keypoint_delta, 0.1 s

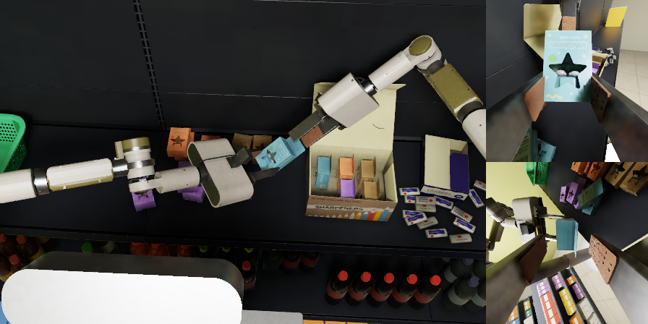R 129 831 629, -75 61 -28, 51 79 35, 56. L 53 882 598, 81 38 44, 44 10 -89, 45. Camera 1083, 0 83 56, 100 0 0

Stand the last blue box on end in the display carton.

R497503499503504501497496496 L505497500498500506501501498
